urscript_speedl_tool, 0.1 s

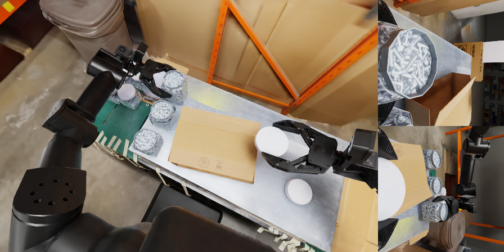R 223 503 139, -80 42 42, 46 -1 89, 90. L -52 671 411, 85 41 -32, -36 0 -93, 92. Camera 914, 0 94 33, 100 0 0

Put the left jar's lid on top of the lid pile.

speedl(in_tool([-0.192, -0.020, -0.208, -0.47, -0.07, 0.22]), a=5) # right
rq_move(132) # right
speedl(in_tool([-0.046, -0.006, 0.018, 0.01, 0.01, 0.04]), a=5) # left
rq_move(128) # left
